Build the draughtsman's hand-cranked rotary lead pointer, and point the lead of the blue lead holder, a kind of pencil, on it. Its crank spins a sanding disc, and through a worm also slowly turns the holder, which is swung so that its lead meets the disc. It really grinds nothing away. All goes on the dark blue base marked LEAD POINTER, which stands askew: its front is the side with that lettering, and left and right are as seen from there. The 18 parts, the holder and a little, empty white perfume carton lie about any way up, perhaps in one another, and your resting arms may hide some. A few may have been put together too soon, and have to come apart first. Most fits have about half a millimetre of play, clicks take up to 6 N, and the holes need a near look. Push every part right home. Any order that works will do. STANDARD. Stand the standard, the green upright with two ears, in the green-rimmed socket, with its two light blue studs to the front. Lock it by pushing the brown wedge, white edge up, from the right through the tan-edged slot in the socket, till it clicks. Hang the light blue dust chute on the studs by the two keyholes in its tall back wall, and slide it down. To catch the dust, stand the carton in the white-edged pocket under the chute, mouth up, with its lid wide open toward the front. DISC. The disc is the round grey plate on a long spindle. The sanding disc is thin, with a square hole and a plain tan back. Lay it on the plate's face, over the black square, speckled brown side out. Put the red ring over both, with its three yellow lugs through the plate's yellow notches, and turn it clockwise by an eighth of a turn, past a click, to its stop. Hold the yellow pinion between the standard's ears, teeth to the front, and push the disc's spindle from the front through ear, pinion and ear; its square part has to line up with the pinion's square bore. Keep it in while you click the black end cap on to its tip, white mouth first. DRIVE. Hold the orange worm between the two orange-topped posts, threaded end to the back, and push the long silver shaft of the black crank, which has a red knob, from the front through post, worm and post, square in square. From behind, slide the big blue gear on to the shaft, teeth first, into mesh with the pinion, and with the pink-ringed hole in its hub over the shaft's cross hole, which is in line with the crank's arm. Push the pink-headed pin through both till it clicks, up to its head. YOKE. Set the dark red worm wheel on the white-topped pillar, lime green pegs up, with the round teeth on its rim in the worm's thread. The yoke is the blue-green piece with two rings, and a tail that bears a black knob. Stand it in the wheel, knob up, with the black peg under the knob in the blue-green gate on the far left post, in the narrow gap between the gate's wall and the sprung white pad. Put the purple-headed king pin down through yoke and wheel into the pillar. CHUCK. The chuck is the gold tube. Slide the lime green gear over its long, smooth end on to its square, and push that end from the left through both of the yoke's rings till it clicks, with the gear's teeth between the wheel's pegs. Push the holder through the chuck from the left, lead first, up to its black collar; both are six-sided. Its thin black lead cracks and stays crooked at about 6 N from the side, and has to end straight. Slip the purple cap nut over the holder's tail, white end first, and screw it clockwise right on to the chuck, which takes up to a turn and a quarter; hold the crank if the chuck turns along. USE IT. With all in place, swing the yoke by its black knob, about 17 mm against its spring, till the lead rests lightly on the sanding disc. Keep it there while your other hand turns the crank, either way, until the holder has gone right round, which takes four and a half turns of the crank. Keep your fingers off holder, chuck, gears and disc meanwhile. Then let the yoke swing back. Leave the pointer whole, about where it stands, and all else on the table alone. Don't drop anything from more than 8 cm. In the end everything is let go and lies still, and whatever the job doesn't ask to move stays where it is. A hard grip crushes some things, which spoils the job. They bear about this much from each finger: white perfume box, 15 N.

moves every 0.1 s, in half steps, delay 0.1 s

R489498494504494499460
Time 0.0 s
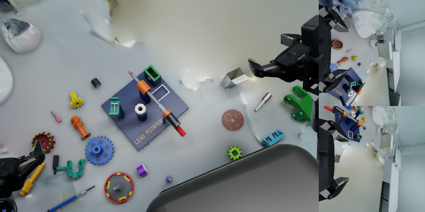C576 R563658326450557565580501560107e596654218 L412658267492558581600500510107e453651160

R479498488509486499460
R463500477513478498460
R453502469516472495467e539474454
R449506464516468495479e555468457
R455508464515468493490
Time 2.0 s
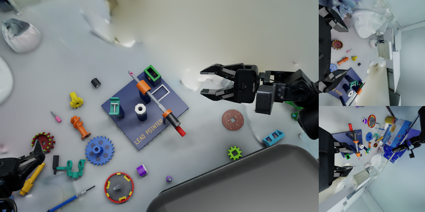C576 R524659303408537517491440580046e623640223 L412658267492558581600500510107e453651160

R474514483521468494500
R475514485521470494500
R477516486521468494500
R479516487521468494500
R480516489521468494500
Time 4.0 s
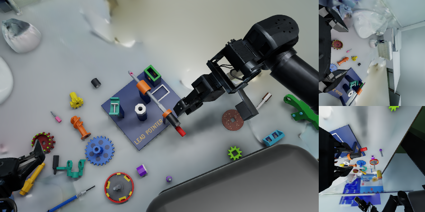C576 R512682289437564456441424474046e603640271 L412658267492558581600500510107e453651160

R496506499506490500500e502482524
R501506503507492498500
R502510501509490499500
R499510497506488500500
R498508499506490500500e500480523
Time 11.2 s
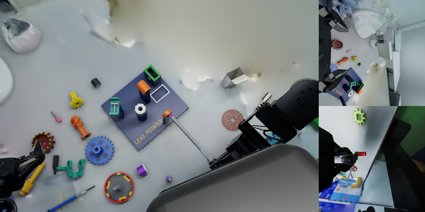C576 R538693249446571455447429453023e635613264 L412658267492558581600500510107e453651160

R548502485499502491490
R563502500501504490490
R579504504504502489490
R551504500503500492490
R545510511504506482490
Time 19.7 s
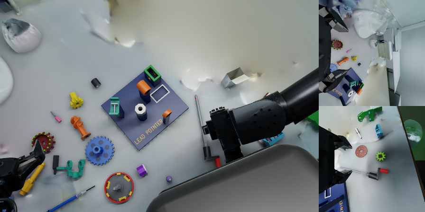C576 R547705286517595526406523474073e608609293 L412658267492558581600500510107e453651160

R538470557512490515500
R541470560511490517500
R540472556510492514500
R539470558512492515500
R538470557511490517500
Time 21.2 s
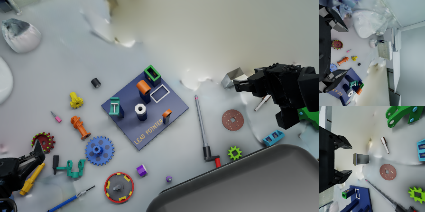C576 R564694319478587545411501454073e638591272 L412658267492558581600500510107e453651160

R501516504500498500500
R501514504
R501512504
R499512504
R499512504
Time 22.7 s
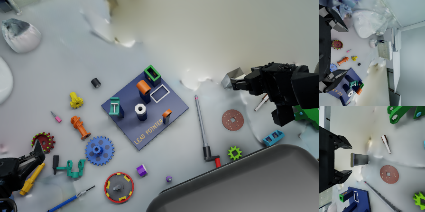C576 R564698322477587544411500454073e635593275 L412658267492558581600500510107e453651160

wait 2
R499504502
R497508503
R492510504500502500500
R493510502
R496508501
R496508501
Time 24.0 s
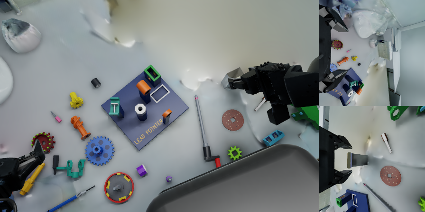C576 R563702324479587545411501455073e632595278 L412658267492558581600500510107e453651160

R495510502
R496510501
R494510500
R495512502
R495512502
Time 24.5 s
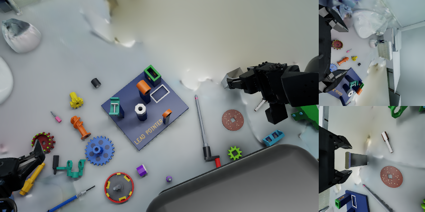C576 R563704325479587545411501455073e631596280 L412658267492558581600500510107e453651160

R495512502
R493510502
R493510502
R495510502
R496508501
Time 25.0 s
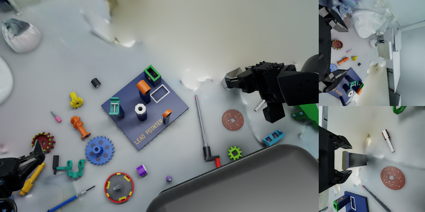C576 R562707326479587545411501455073e629597281 L412658267492558581600500510107e453651160

R497504497
R497502497
R497502497
R497500497
R497500497
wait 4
R499500502500502500495
R499500502500502500495
R500500500502500501494
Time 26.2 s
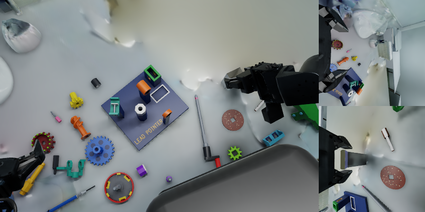C576 R561707326479587544410501456069e629597282 L412658267492558581600500510107e453651160

R502500501502500501494
R503502499500500500494
R502500501500502500494
R502500501500502500494
R502500501500500500494
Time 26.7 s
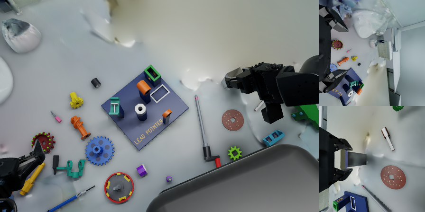C576 R561707326479587545410501456061e629597282 L412658267492558581600500510107e453651160

R500500500500500500494
R500500500500500500494
R500500500500500500494
R500500500500500500494
R500500500500500500495
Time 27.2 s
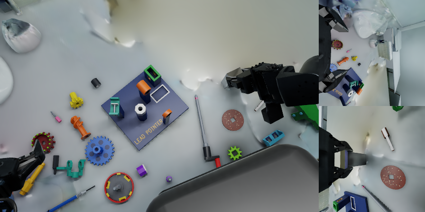C576 R562707326479587545410501456052e629597281 L412658267492558581600500510107e453651160

hold
hold
hold
R500500500500500500507
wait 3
R498478499
R498458499
R466458499503496503500
R438470496504492506500
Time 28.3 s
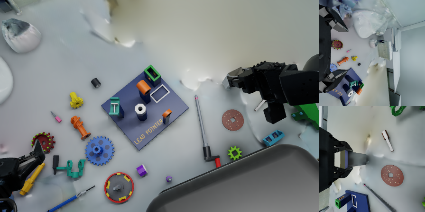C576 R561703325479587544410501456052e630596281 L412658267492558581600500510107e453651160

R427480490502490507500
R425486489502492505500
R424490489502492505500
R421492484502490507500
R425494483502490505500
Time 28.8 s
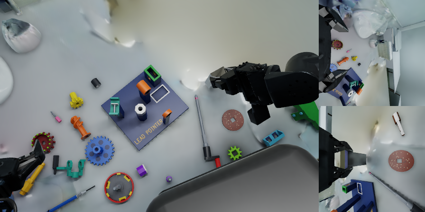C576 R544699323472585545414498450052e624598286 L412658267492558581600500510107e453651160

R424496482502490505500e466526520
R424496482502490507500e464528517
R426498481501492504500
R425496483502492505500
R423494484502490507500
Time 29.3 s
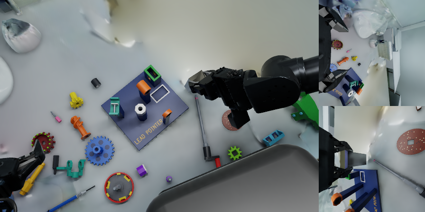C576 R524698319465582545418496443052e614603292 L412658267492558581600500510107e453651160

R425496485502490505500
R429494486502492505500
R437494487501492504500
R455498491501494503500
R465506492e478520503
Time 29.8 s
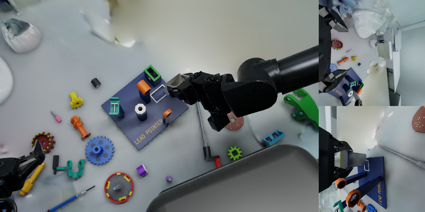C576 R510697316459580543422494438052e605607296 L412658267492558581600500510107e453651160

R471514492501496503500e481522500
R477518492
R483514494
R483510494
R485508495
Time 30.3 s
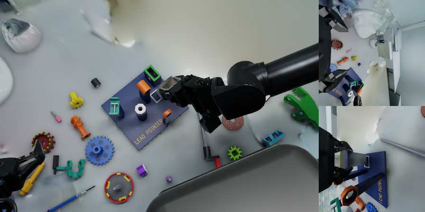C576 R504700314457580543424494436052e600611296 L412658267492558581600500510107e453651160

R488506498500498500500
R490506499
R488506498
R487506495501498503500
R491502497
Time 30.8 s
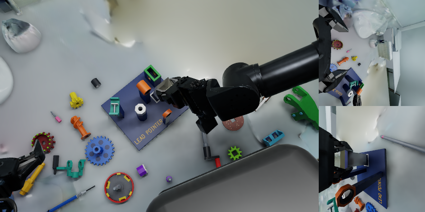C576 R501701314456579543424494435052e598612297 L412658267492558581600500510107e453651160

R496502499
hold
hold
hold
hold
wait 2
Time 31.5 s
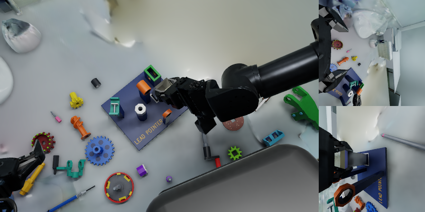C576 R501702314456579543424493435052e598613297 L412658267492558581600500510107e453651160

hold
R498502499497496501500
R496506499494494504500
R501506503
R505506504
R502508501
R502510501
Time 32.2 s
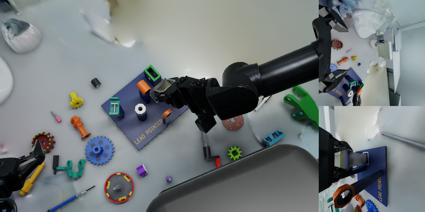C576 R500703314453579540426490433052e598613297 L412658267492558581600500510107e453651160

R501508496
R501506496
R505504498
R509504499
R502504501496498492500
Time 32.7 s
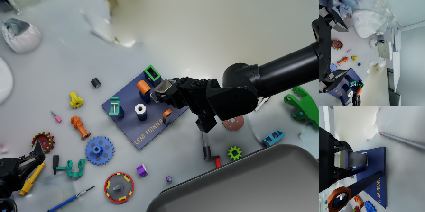C576 R501704314454579540426490433052e597613297 L412658267492558581600500510107e453651160

R494504500494498487500
R490498505497498490500
R490498505498500493500
R489500507497500490500
R487502506497498490500
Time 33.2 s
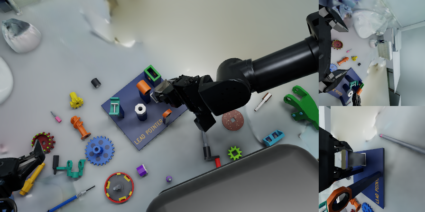C576 R500705314461584537426494434052e594612298 L412658267492558581600500510107e453651160

R490502505498498493500
R491504501
R496504501
hold
hold
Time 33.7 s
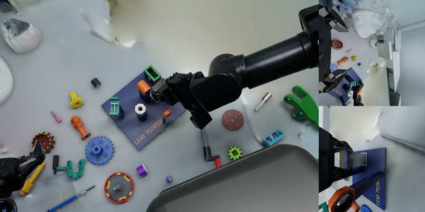C576 R499706315464586536426497433052e590611299 L412658267492558581600500510107e453651160

hold
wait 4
R501502498500500500514
R500500500
hold
R500498500500500500494
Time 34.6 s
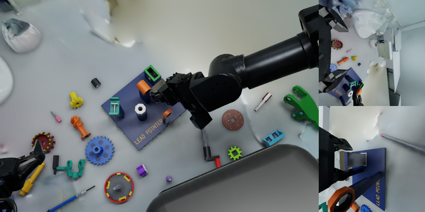C576 R499706315464586536426497433064e590611299 L412658267492558581600500510107e453651160

R506484494500500500494
R513468487499500502494
R515460488
R517460489
R508474494
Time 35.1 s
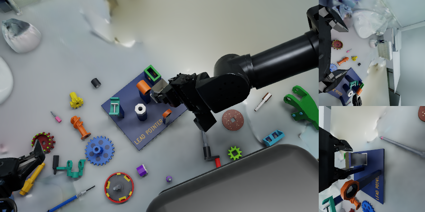C576 R501700312464586536426496433057e593609299 L412658267492558581600500510107e453651160

R502488501
R499496502
hold
hold
R513480500495498496540
R523464500489498494540
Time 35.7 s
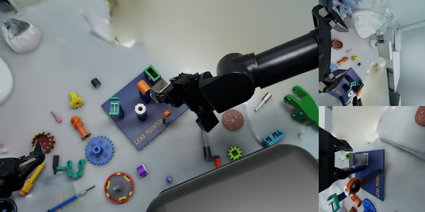C576 R502698311464587535426496433063e596607299 L412658267492558581600500510107e453651160

R541460510487498495531
R558468509484496492512
R564474511486498491500
R562484511487498494500
R570496507485496493500
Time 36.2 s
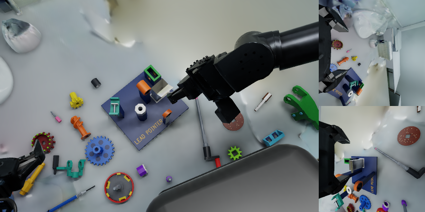C576 R515691311469593521428492432099e604598299 L412658267492558581600500510107e453651160

R574502506484498490500
R573502510486500491500
R573504508485498493500
R572508506485498493500
R573508508486498491500e527498484
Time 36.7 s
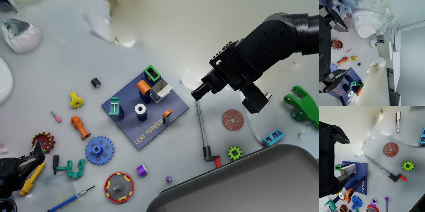C576 R533692311475597506429486431099e613593296 L412658267492558581600500510107e453651160

R573508508486498491500e524500485
R570510507485500493500
R571512503486500491500
R574510506486498491500
R572510506486498491500
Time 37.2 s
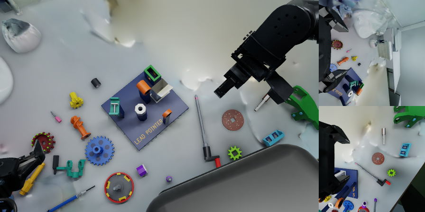C576 R551694312483598492430482431099e617592293 L412658267492558581600500510107e453651160

R572510506486498491500
R573510504485498493500
R572510506486498491500
R572510506486498491500
R571510503486498491500
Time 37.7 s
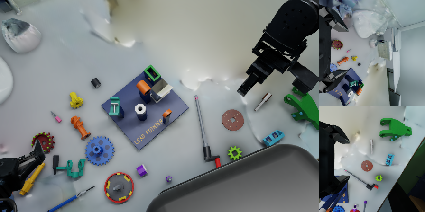C576 R569696312490597478431478431099e619591292 L412658267492558581600500510107e453651160

R569510502486498491500
R571512503486498491500
R571512503484498490500
R568512500484498490500
R567512502486496491500
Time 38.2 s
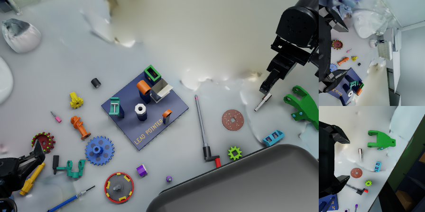C576 R587699313498594465431473433099e618591292 L412658267492558581600500510107e453651160

R571514501484496492500
R569516502484498490500
R567520502486496491500
R565524501484496490500
R565524497484496490500
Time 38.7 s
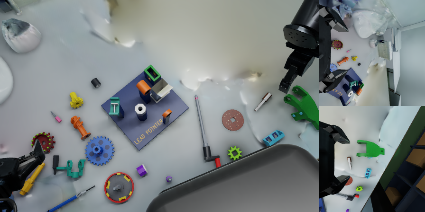C576 R604702313505588453431469435099e614593295 L412658267492558581600500510107e453651160

R541518497490496492500
R528524497492498493500
R520528498493498496500
R520530496493498496500
R518524496493498496500
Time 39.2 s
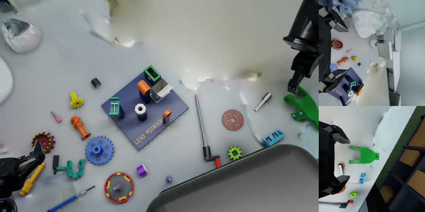C576 R613708314510583445430467437099e608599297 L412658267492558581600500510107e453651160

R514520496493498496500
R511516498494498498500
R510514497
R510512497497498497500
R507512498
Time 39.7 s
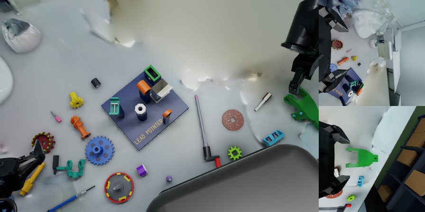C576 R616712313512581442430466437099e604604298 L412658267492558581600500510107e453651160

R507512498
R508512496496498499500
R505508498
R501504498
R501502498
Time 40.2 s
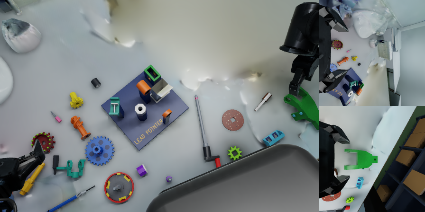C576 R617714313513580441430466438099e602607298 L412658267492558581600500510107e453651160

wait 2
R501504496
R502508494
R503510492
R500508494
R499506496
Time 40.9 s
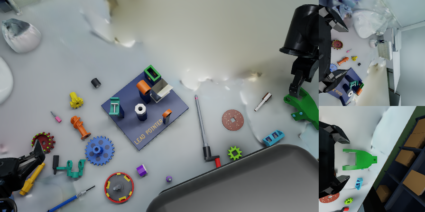C576 R618715312514579441430466437099e602608297 L412658267492558581600500510107e453651160

R500508494
R501510492
R500508494
R500508494
R502510494
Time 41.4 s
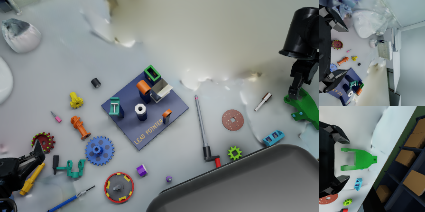C576 R618717311514579441430466437099e602609297 L412658267492558581600500510107e453651160

R501510492
R501508492
R500508494
R501510492
R503510492
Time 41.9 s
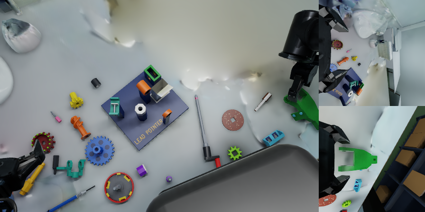C576 R618719309514579441430466437099e602610296 L412658267492558581600500510107e453651160

R500510494
R500510494
R500510494
R500510494
R500510494
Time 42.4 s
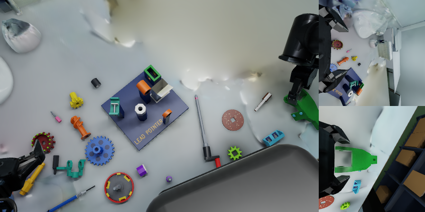C576 R619721307514579441430466437099e602611296 L412658267492558581600500510107e453651160

R498510493
R498510493
R498506495
hold
hold
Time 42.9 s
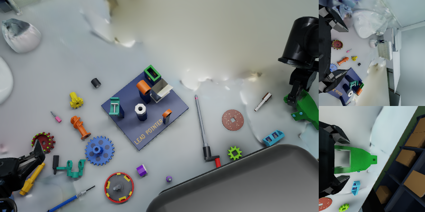C576 R619723306514579441430466437099e602612295 L412658267492558581600500510107e453651160

hold
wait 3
R500500500500500500460
R502500501500500500460
R502500501500500500463
R500500500500500500476
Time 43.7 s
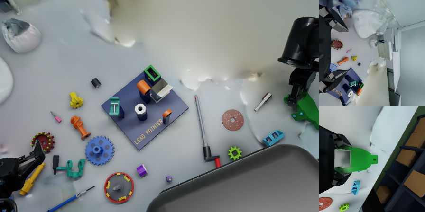C576 R619723306514579441430465437078e602611295 L412658267492558581600500510107e453651160

R500500500500500500476
R500500500500500500476
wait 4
R497478501
R496456501499498502490
R470452509503494510490
R446458515507488517490
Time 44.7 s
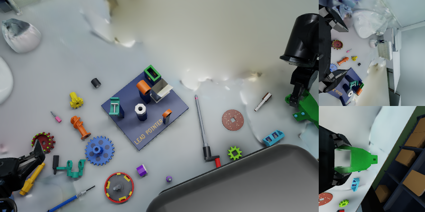C576 R617718306513579441432464436078e605607296 L412658267492558581600500510107e453651160

R432462515507486522490
R431464517508486520490
R431468517508484520490
R431470517506484521490
R432472515506486521490
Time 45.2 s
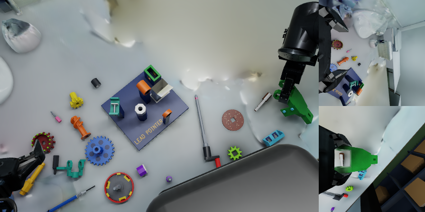C576 R601710308507584446447457426078e610597296 L412658267492558581600500510107e453651160

R430472514507486522490
R432474515508484520490
R432472515508484520490
R430472514507484522490
R432472515506486521490
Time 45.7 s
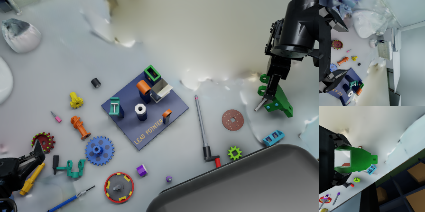C576 R584704311498587452466454418078e612592296 L412658267492558581600500510107e453651160

R432472515506486519490
R430474514508484520490
R430474514507484522490
R430474512506484521490
R430472512506484519490
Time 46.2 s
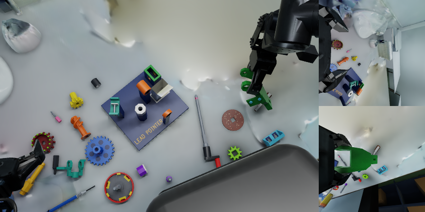C576 R567698313488589455486454412078e611589297 L412658267492558581600500510107e453651160

R430472512506484519490
R428472513506484521490e495504502
R428472512507482522490e492506504
R430476506506484521490
R432476507506484519490
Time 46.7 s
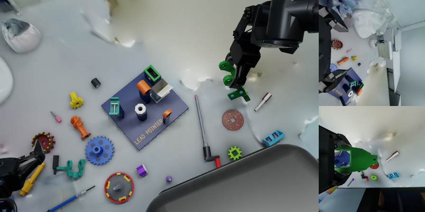C576 R548691316477588458508459409078e609589298 L412658267492558581600500510107e453651160

R429476510506484519490
R431476510506484519490
R431476510506484519490
R431474510506484521490
R432476508506484521490
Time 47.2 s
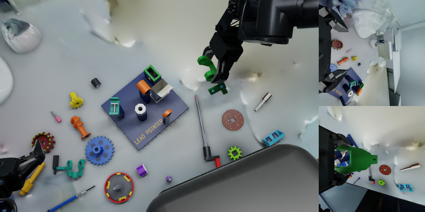C576 R532685319468585459526466410078e605589300 L412658267492558581600500510107e453651160

R434478509506486519490
R429476510506484519490
R431476510506484519490
R432476508506484519490
R430476508506484521490
